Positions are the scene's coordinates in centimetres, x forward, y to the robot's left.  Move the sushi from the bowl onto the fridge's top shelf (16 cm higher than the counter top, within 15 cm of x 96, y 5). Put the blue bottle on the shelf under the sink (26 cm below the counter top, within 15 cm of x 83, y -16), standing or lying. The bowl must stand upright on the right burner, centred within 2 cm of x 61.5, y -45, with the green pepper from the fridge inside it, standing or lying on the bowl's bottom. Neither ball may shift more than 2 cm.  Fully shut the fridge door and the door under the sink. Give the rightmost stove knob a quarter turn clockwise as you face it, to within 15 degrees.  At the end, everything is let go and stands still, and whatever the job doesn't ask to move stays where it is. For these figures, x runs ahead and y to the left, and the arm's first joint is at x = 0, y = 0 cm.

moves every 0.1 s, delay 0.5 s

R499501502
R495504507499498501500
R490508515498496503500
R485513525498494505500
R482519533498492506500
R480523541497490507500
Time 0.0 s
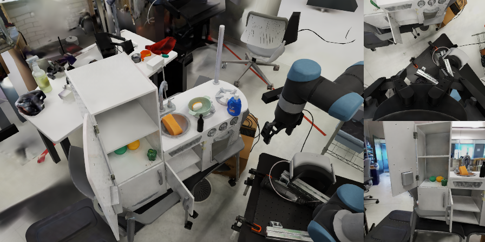C548 R582688400500600501591499542085

R480527548497488509500
R481530556498487511500
R484533561500486512500
R488535565502485512500
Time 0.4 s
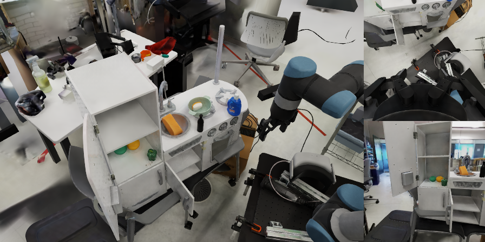C548 R579689405496600500589503546085

R493536568504485513500
R498537570505485514500
R504537571507485514500
R510537570509485513500
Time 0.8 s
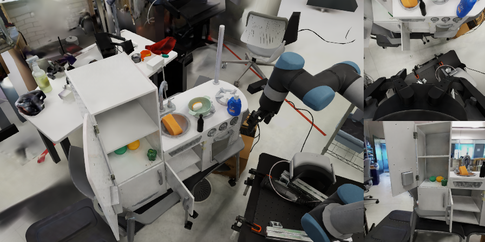C548 R571699425483599497579515559085

R516536567511485513500
R521535563512486512500
R524533558513487511500
R526531553513489509500
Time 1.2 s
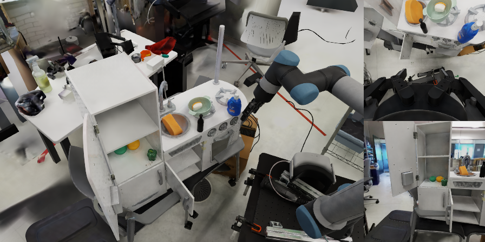C548 R568711450467595498563523574085

R527528546513490508500
R527525539512491507500
R525522531511493506500
R521518524509494505500
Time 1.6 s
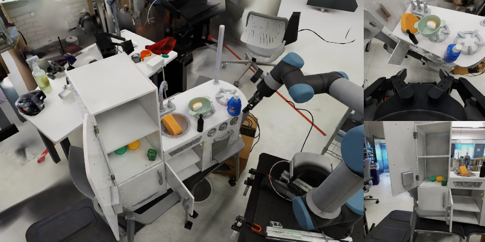C548 R574722475452588504544519588085

R516514516507496503500
R510510509504497502500
R505507503
R502505500
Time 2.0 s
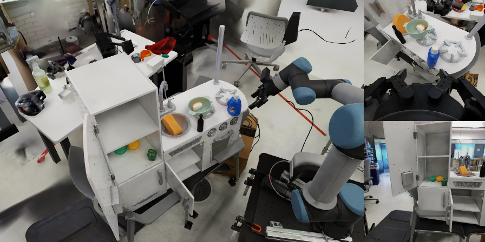C548 R584731492443581512531507595085

R500504499
R500503498
R500503498
R500502499
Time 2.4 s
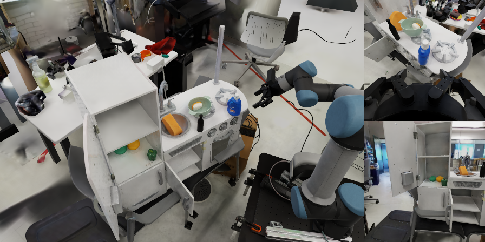C548 R589735498439578517526500597085

hold
hold
hold
hold
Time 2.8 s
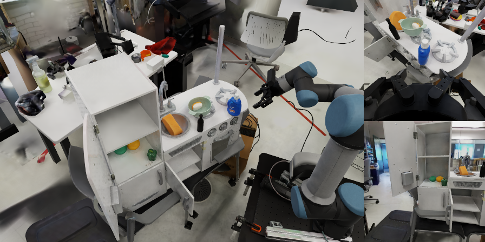C548 R589735498439578516526500597085

R496503500501503503500
R491506501503505507500
R487509501504506510500
R487510502504506510500
R487510502503506510500
R492507502502505507500
R491507501503504507500
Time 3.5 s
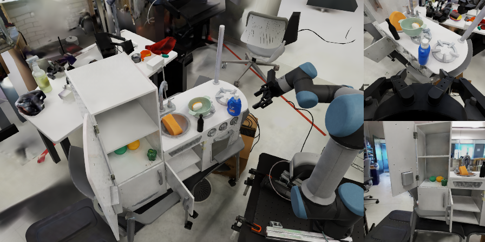C548 R589736498439577517526500596085

R490508501503505508500
R487510501504506510500
R490507501502505508500
R489507502503504507500
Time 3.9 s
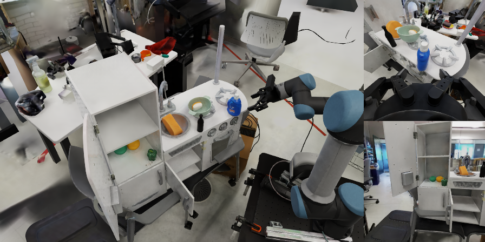C548 R584739499431567526535499594085

R488507503502504507500
R485509503503505508500
R490506502502503506500
R489505503502502504500
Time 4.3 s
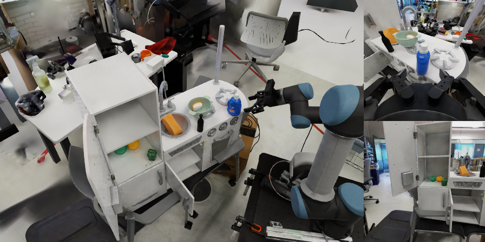C548 R580742499426558534541499591085

R488504505501500503500
R487504505501501503500
R489503506
R489503506501500502500
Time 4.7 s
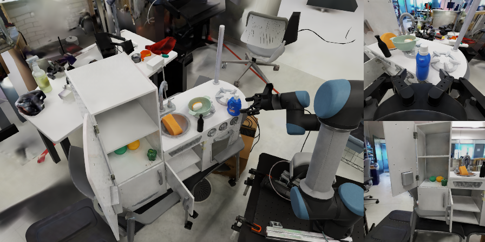C548 R577744500423551539545500589085

R488503507
R488503507501500502500
R488502507502500502500
R488503507
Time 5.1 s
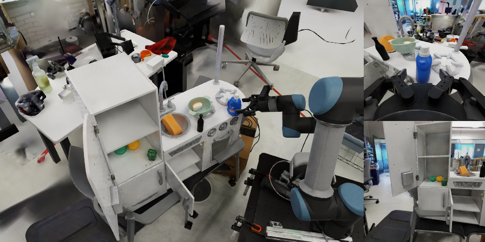C548 R572746502422546541547500588085

R492502505501500501460
R496501503500500501460
R499499501500500501460
R499499501500500500460
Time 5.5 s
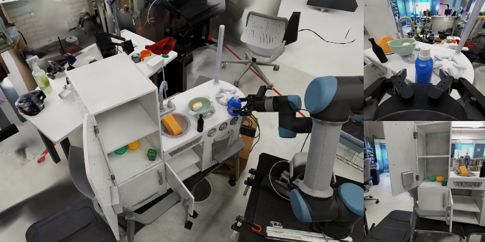C548 R569747504421545541547501588085

R500499501501500500460
R500499501501500500460
R500499501501500500460
R500500500500500500460
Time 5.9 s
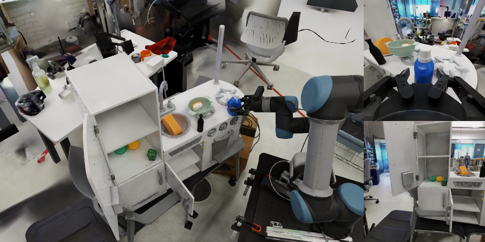C548 R566748505420543542547501588063

R500499500500500500460
hold
hold
hold
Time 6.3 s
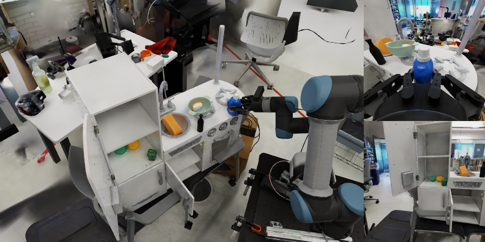C548 R566748505420542542547500589041

hold
R501491499
R502482498
R506474492500504500490
R509472487500508500490
R513470480500513500490
R515469477500516500490
R517470475500517500490
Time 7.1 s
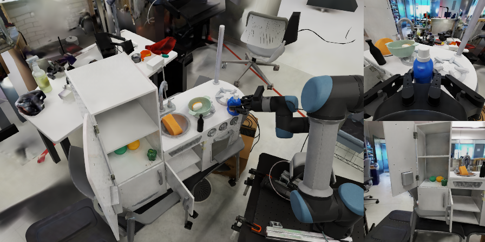C548 R566748505420542542547500588041

R516472476500517500490
R513478481500513500490
R509483485500510500490
R505492492500505500490
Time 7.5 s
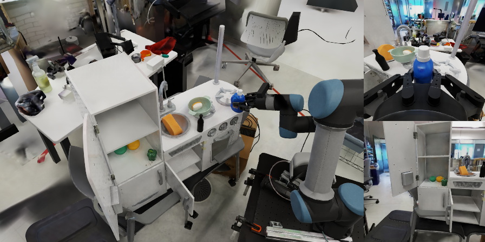C548 R569736500425542551556500583041

R501497496
hold
hold
hold
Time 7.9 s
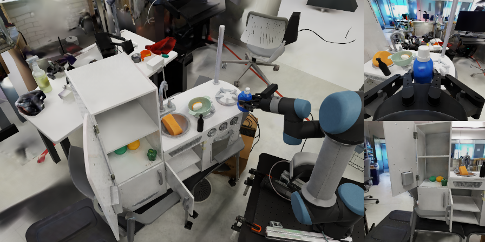C548 R575727493436542564571500570041

hold
R498502499
R491506496498501499490
R482511492497502499490
R472516487496504498490
R464519483496505497490
R458520477496506497490
R454520471497507497490
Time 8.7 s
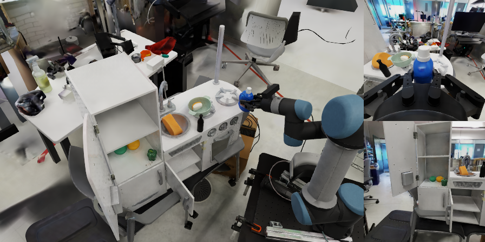C548 R575725491438542566573500568041

R453520464498508497490
R453518458499509497490
R456516453500509499490
R459512449501509500490
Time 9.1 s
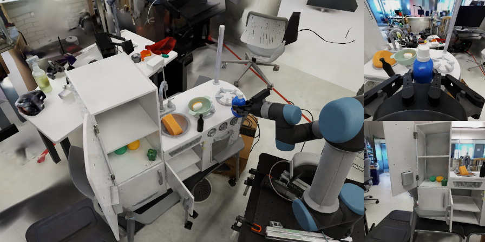C548 R567730487442546567576501565041

R463509446503508501490
R468506445504508501490
R474504447504507502490
R480502452504506503490
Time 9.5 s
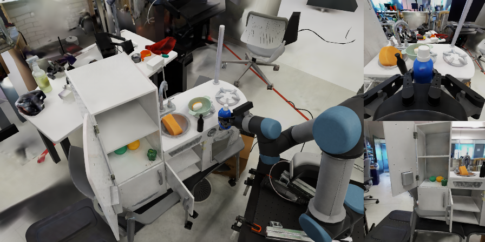C548 R548738472452551572583500556041

R485501459504505503490
R490501468503503503490
R494500480502502502490
R498500491
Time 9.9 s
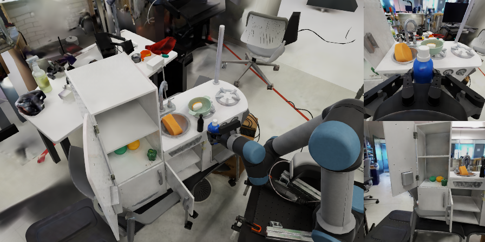C548 R536741455459548577588499548041

R499501498
hold
hold
hold
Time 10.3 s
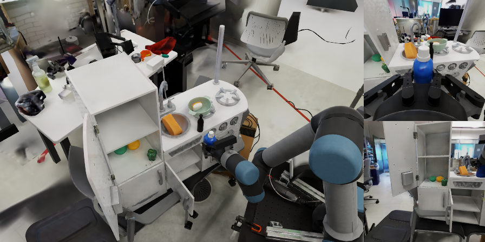C548 R530741439462543582591500542041

hold
R497504502
R490515507
R480532514500501500490
R472551520
R468567523500502500490
R470581523
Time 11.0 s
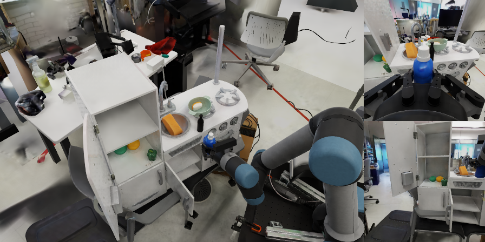C548 R529741437463542583591500541041

R475591521500503499490
R483595517
R490592512500502500490
R497583507500501500490
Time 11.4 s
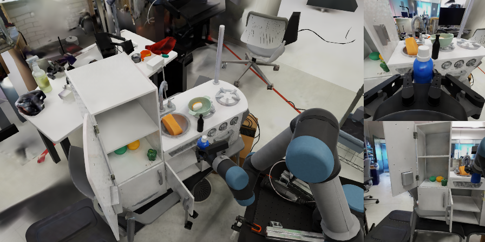C548 R522754442463542583591500540041

R501568504
R503544503
R502519502
R501505501
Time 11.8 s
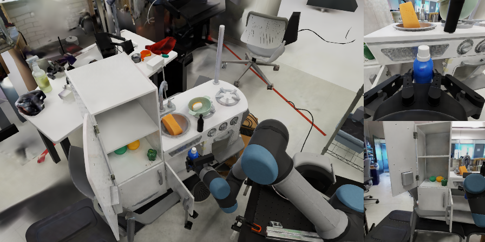C548 R513786449466542584593500538041

hold
hold
hold
hold
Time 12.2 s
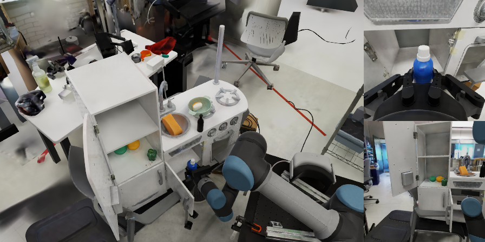C548 R513808451466542584593500537041

R488503515500498500490
R462507550501493501490
R444507582502488502490
R451504579503488501490
R477501543502493500490
R494501512
hold
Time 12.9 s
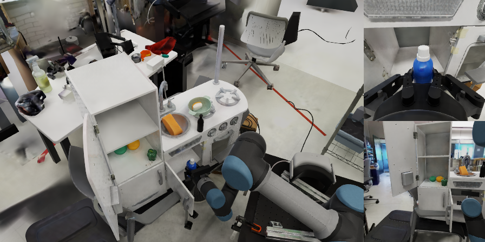C548 R511809454465542584592500539041

hold
hold
hold
R501504499
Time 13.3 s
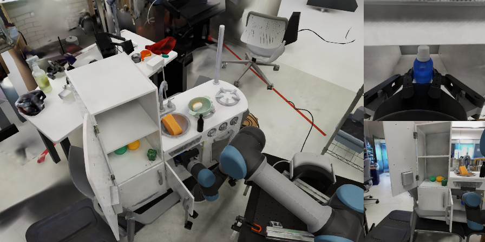C548 R496810476455539580587500549041

R501506499
R500507500
R500506500
R500506500
R500506500
R499504500
hold
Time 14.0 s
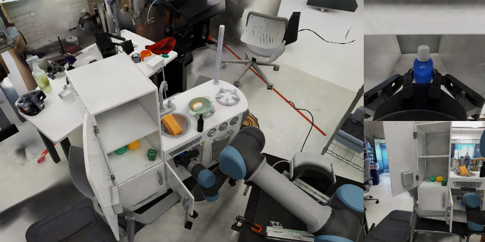C548 R497812476455539580587500549041

R500500500500501500540
R500499500500501500540
R500499500500500500540
R500499500500500501537
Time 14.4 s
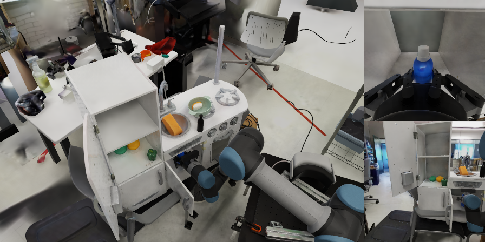C548 R497814476455539580587500549041

R500499500500500501526
R500499500500500500515
hold
hold
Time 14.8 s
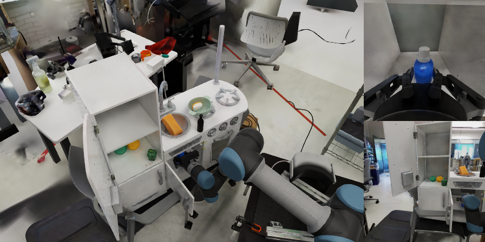C548 R497814476456539580587500549053

hold
hold
hold
hold
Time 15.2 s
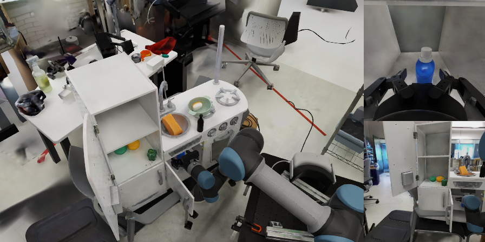C548 R497814476455539580587500549085

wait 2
R505493493500501500500
R509487486
R513481480499502500500
R513481479
R514477476498503500500
R515473473498504499500
R517463467497506498500
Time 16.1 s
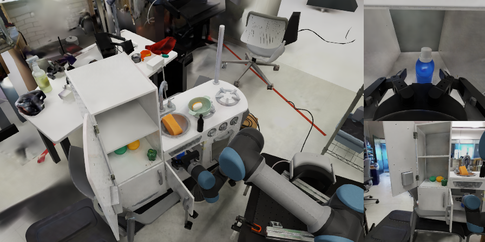C548 R498813475456540580587500549085

R518457464497507498500
R514452461495508498500
R510451462493508498500
R502450462491508497490
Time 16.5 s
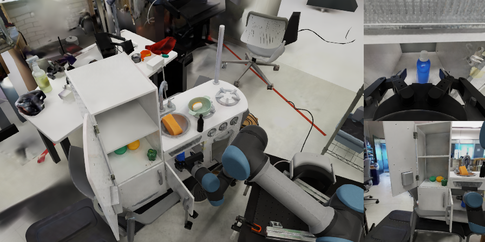C548 R503806467458541581589500546085

R497449463490508497490
R491448463489509497482
R489448464488509497491
R488451466489508497482
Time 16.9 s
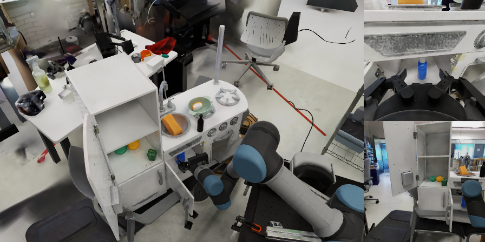C548 R508793456465545582592500539085

R488454468490507497489
R491464475492506498490
R492472482494505499500
R496486491497502500500
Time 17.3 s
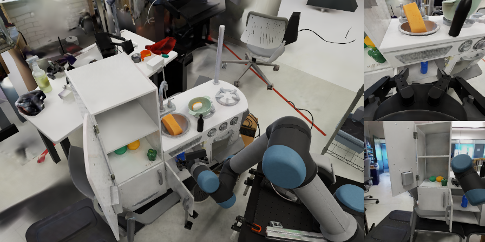C548 R507772441477558578596500528071

R497494496
hold
hold
hold
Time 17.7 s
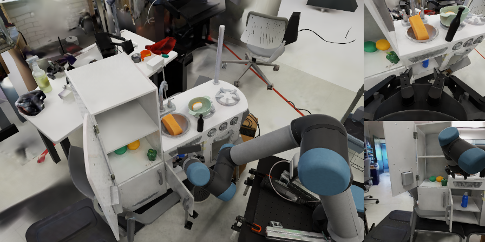C548 R504757430486568572598500519056

R495504499499501500500
R484517496496504500500
R471536492492508500500
R461553487488512500500
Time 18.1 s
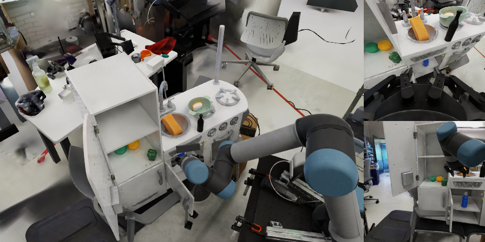C548 R503755429487570571598500518056

R458564482487514500500
R461567479487516500500
R468565478489516499500
R477554481491514498500
R486538486495509498500
